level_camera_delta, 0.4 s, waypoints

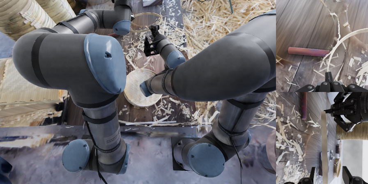R 55 577 578, -30 34 89, -11 -94 32, 48. L -112 623 689, -13 91 40, 95 0 32, 1. Camera 769, -3 94 34, 100 4 0

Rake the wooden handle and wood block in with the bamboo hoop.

R485521541505500499501 L500499500500500500499
